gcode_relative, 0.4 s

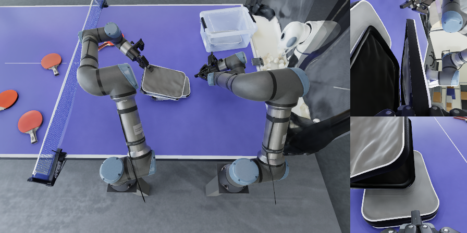R 647 -124 115, 5 81 -58, 100 -5 1, 1. L 615 170 212, -53 -75 -40, -33 -25 91, 13. Camera -169 -3 1094, 46 2 -89, 1 -100 -1

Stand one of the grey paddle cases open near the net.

T1 G91 G1 X4.2 Y-1.5 Z-3.3 A-2.4 B7.3 C-0.2 S0.5
T2 G91 G1 X-2.5 Y4.3 Z22.5 A6.3 B3.2 C5.5 S0.0
